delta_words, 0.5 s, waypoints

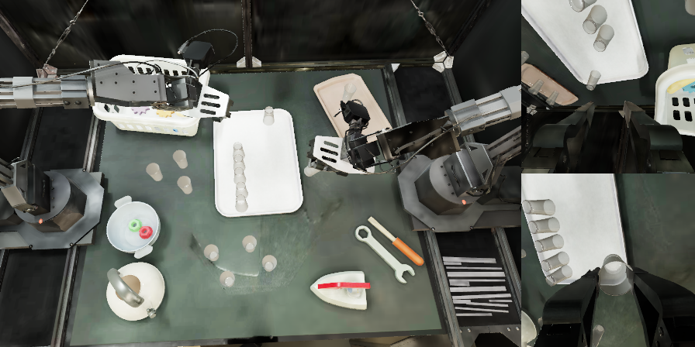R 132 715 341, -39 88 26, 90 42 -7, 32. L -97 664 450, 37 84 40, -91 24 35, 45. Camera 842, 0 91 41, 100 0 0

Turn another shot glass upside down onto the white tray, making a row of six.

R left 85 up 82 away 134 tipnear 2 ccw 10 tipleft 23 close 6 L left 68 up 76 away 61 tipaway 15 cw 28 tipright 18 open 1
